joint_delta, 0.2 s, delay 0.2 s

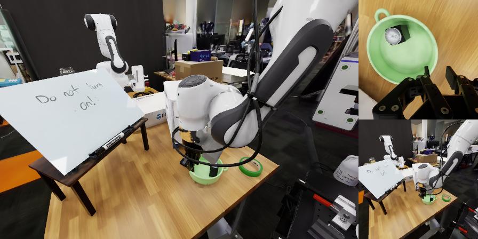R joints -7 23 23 -130 -32 148 31, 512 145 106, 5 -12 -99, -16 98 -13, 34. Camera 272 450 532, 62 -60 -50, -70 -71 -2

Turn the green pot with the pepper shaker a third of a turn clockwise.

R504502504495493489509499
